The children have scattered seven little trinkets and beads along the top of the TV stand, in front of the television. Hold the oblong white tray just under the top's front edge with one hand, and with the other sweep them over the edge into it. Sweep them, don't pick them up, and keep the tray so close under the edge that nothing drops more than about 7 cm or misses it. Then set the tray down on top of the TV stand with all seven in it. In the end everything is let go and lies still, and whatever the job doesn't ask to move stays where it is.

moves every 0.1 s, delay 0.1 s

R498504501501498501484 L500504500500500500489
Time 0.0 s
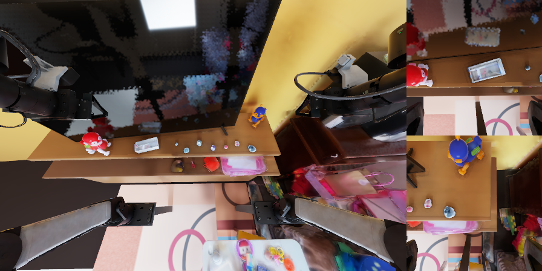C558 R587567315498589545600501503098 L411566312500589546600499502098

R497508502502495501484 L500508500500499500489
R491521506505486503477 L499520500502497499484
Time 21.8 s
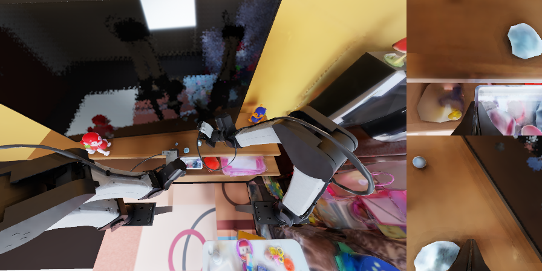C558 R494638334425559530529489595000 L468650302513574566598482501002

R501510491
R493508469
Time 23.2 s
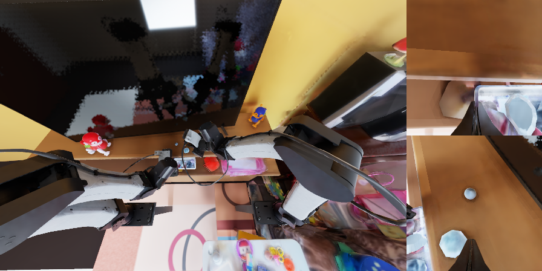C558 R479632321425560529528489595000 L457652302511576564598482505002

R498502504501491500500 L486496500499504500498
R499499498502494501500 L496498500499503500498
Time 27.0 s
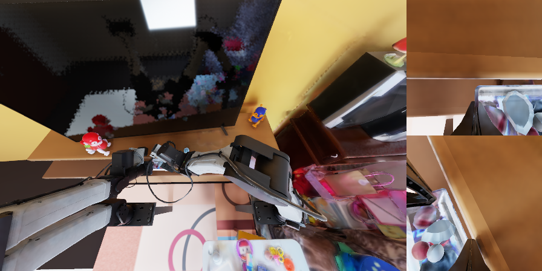C558 R448643305437568536539487591000 L430650300514583554598481504002

R527462524503499506500 L508500501501499500498
R539465529504497508500 L519500501503499500498
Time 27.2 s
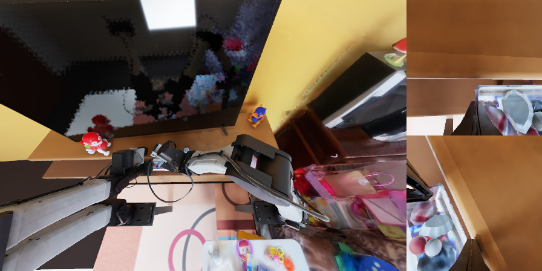C558 R450641307437568537540488591000 L431650300514583554598481503002

R545476527503494506500 L527501501504498500498
R543488518502491503500 L529505497503495500498
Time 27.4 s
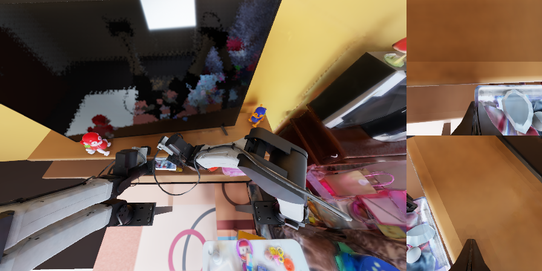C558 R457636314435564540543488590000 L436649301517581556598480499002

R539490512502490503500 L527506496503492501498
R539487512503489504500 L527506496503490501498
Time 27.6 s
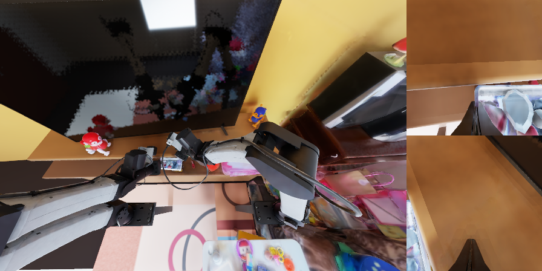C558 R464637319434564539541488590000 L443649302520579557598479495002

R542485514503488505500 L528505497504489502498
R532493510503490504500 L517501503504489501498
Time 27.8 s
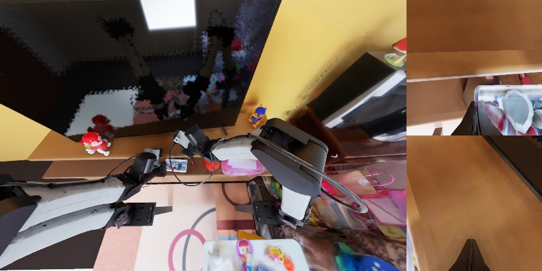C558 R471637322432563537539489591000 L450651300520580557598480494002

R520502503503491503500 L505497506505489501498
R509509495502492502500 L495497506504490501498
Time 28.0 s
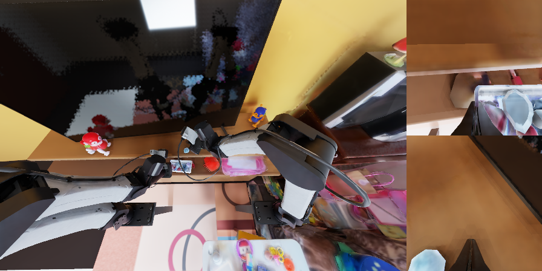C558 R477637326429561537538489592000 L454651300518579559598480496002

R505516490500493500500 L495498504503493501498
R504520487499495498500 L496498503503495501498
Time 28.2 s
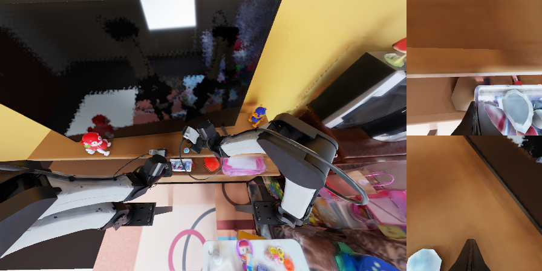C558 R476636327426557536535487593000 L454651300516579560598481499002

R505521485498497497500 L496498502503496501498
R496515468498497498500 L497498502503497501498
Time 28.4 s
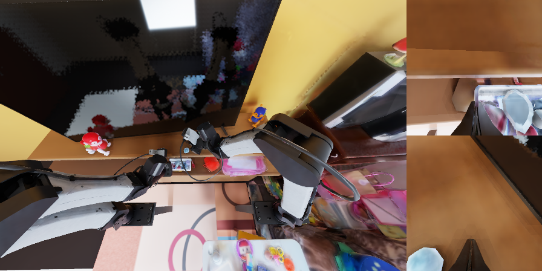C558 R477638326426557535534487593000 L453651301515578560598480500002

R487511453498498498500 L497499501502497501498
R484508446498499497500 L496500500501497501498
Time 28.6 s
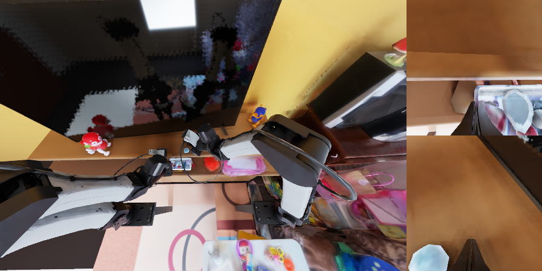C558 R475639322425557534532487594000 L454651301515577562598480501002

R487502454 L497500499
R500489476499504498500 L498501499
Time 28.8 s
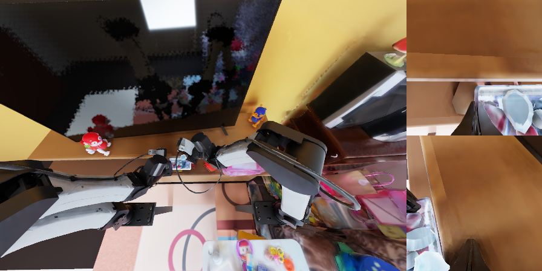C558 R470641312424558531529487595000 L453650301514577562598481502002

R509479489498504499500 L498501499
R519468497499503500500 L498501498
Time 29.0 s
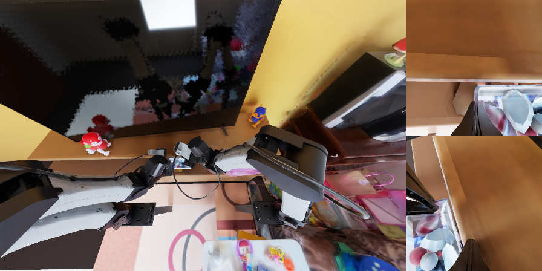C558 R469641308426560531529488595000 L453650301513577563598481503002

R524460500 L499501498
R518468499 L499501498
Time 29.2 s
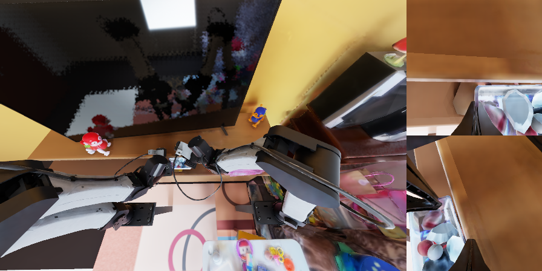C558 R471637307427561531530488595000 L453650301513577563598481503002

R513480501 L499501498
R509493498 L499501498
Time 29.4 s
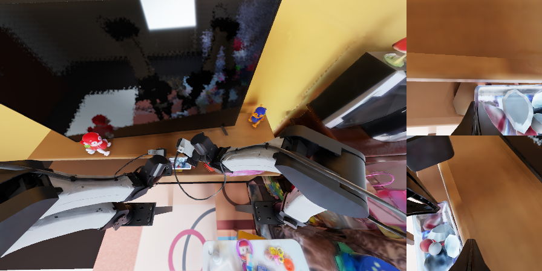C558 R473632308426559532531488594000 L453650301513577563598481503002

R509497497 L499501499
R508496497 L499501499
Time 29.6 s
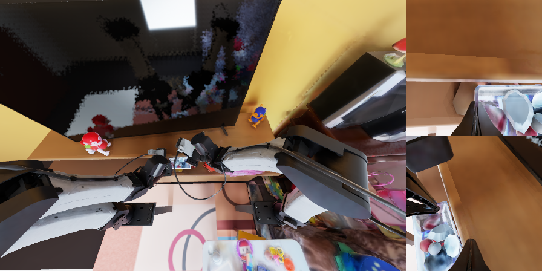C558 R473631308426559532531488594000 L453650301513577563598481503002

R508495497 L499501498
R506494498 L500501498
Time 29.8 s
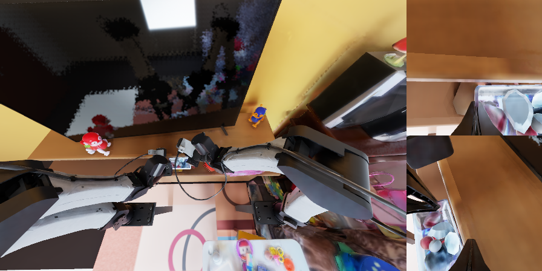C558 R474632308427560532532488594000 L453650301513577563598481503002

R502494500 L499501498
R501497499
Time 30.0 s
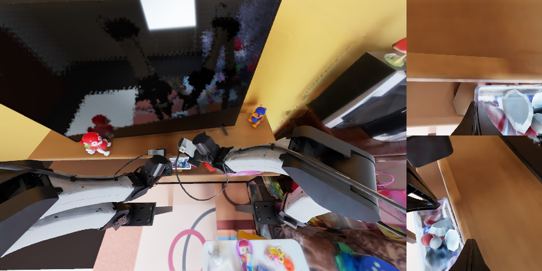C558 R475631308426559533532488594000 L453650301513577563598481503002

hold
hold
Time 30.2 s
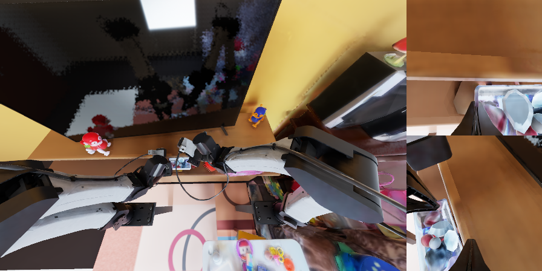C558 R475630308426559533532488594000 L453651301513577563598481503002

hold
hold
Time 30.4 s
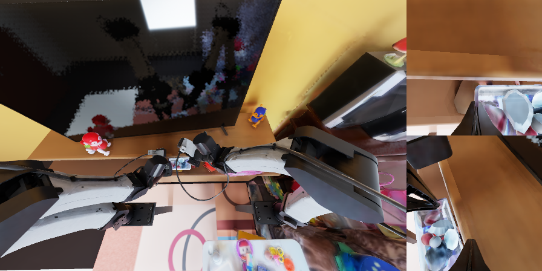C558 R475630308426559532532488594000 L453651301513577563598481503002

R503498500500501499500 L501496497
R507496501499502499500 L501492495
R514491502499505499500 L502482495499500500498
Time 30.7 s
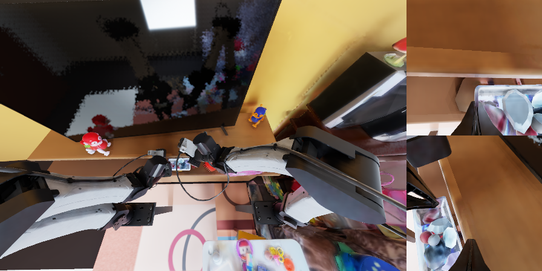C558 R476630307427560532531488594000 L452650300512578562598482503002

R519487504498508499500 L502475497499499500498
R525484505497511499500 L506463505500498498498
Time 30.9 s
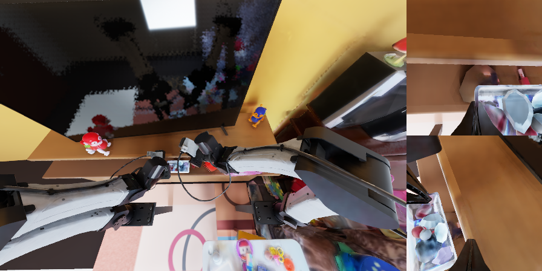C558 R478629307428561532532489594000 L450650296510581558599485503002

R529482507496513499500 L512452514502497495498
R536479508495516499517 L513445516502497495498
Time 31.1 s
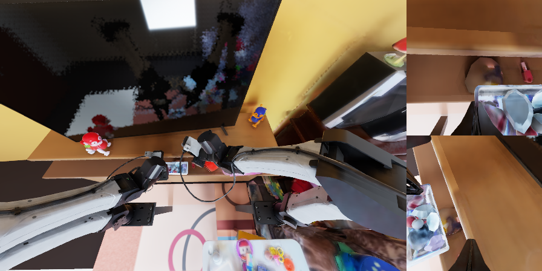C558 R483626306430563533535490593000 L450645295509583555599487504002

R540477509494518498517 L512444515501497495498
R541476509494519498529 L511454523501498495498
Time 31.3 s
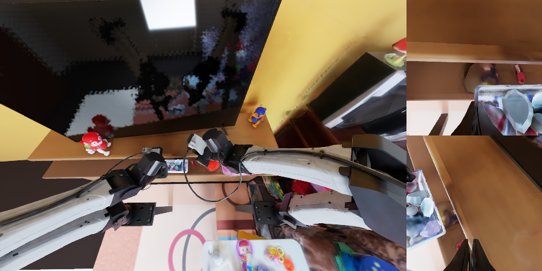C558 R489623307433565536541492591011 L450638295507584554599488505002

R541475510495520499518 L509464531502498495498
R541476510495520499526 L504479541501500496498
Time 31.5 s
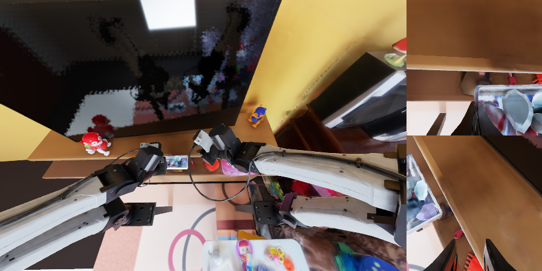C558 R496618307438568539548494587030 L451632298508583555599486507002

R542477510494520498519 L501489547
R541476511495520498526 L502497552501503499498
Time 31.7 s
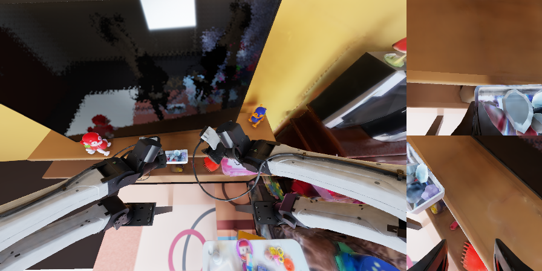C558 R504614307443571541556496583048 L450630304507583555598485510002

R539471513496519499518 L504500552501505499498
R531466515499518501527 L505510541501505499498
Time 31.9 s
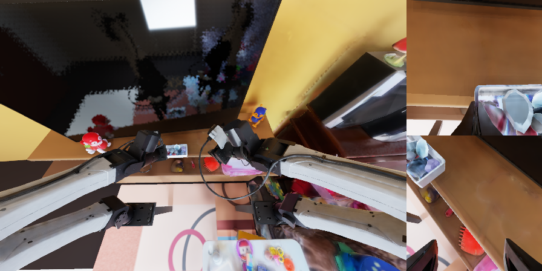C558 R512613307450576542563498578065 L449631312507584554598485511002

R524465517500516502519 L505517530501505498498
R512473515501511502518 L505519518501504498498
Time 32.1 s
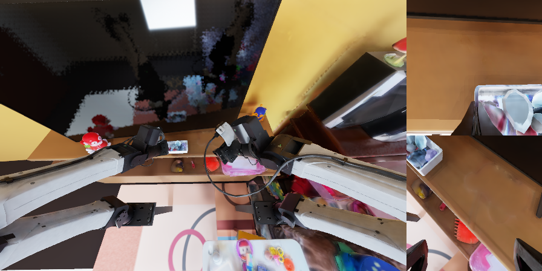C558 R518610307455578544569499573084 L449633318507583555598485510002

R504481513502508502511 L504519510500503499498
R499486511503505502505 L502517503
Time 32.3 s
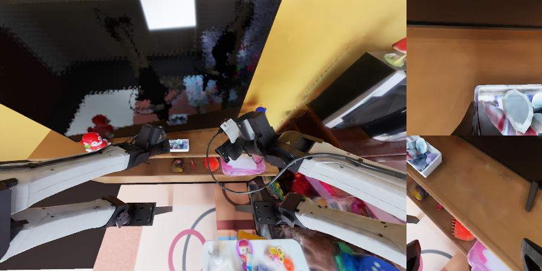C558 R521607308456578545572500570095 L450636321509582556598484508002

R498487510503504502500 L499516499497501500498
R498488510503504502500 L500511499
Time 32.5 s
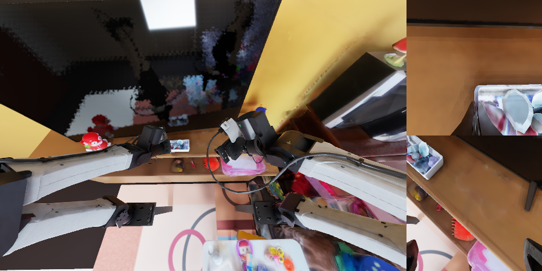C558 R521607308457578545572500569097 L451638321509582556598484507002

R498488510503504502500 L500508500
R498488510502504502500 L499508499
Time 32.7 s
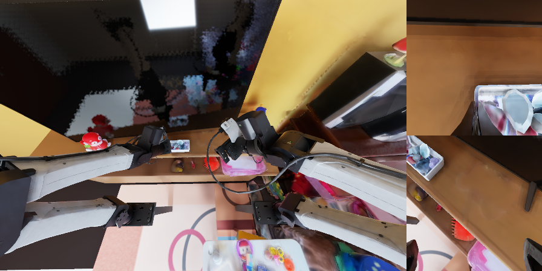C558 R521607308457578546572500569097 L451638322510582556598484507002

R498490509502503501500 L499508499
R498494506 L499508499
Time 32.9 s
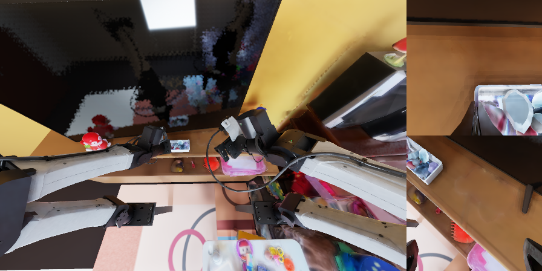C558 R521604310456576548573500568097 L451638322510582556598484507002

R499501502 L499508499
R500503501 L498507498
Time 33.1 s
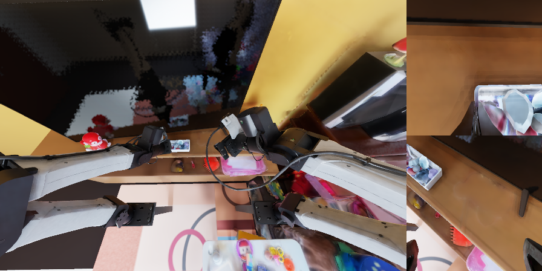C558 R521603311456575549574499567097 L451639322511582556598483507002

R499504500 L498506498
R499503500 L498506497
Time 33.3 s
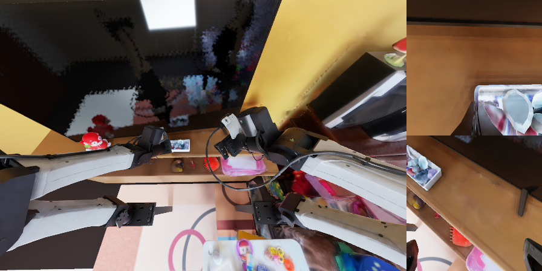C558 R521603311457576549575499566097 L451639322511582556598482507002

R499502499 L498505497
L497505497
